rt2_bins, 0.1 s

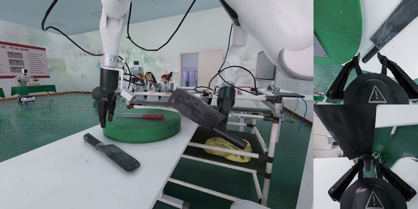R 3 166 111, -11 86 -49, 30 -45 -84, 31. L 449 329 106, 20 2 -98, -47 88 -8, 65. Camera -98 709 306, 57 -80 -19, -82 -58 -2

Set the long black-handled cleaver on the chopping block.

0 128 128 128 128 128 128 255 128 132 127 129 126 112 86
